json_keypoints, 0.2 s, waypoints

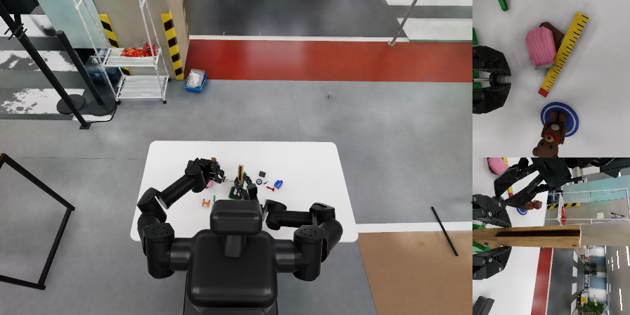R 512 -27 91, 91 33 -26, 34 -94 0, 31. L 538 78 26, 19 -32 -93, 93 -26 28, 14. Camera -189 -4 1384, 54 0 -84, 1 -100 1
{"right": {"points": [403.3, -66.0, 122.4, 503.5, -2.7, 90.7, 520.8, -50.7, 90.6]}, "left": {"points": [515.3, 116.9, 137.0, 553.2, 74.0, 30.3, 522.1, 82.5, 21.0]}}

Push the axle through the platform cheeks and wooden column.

{"right": {"points": [403.0, -65.6, 122.5, 508.5, -17.1, 90.8, 515.3, -35.9, 90.7]}, "left": {"points": [514.5, 115.0, 136.3, 546.3, 73.6, 27.8, 527.8, 78.8, 22.2]}}
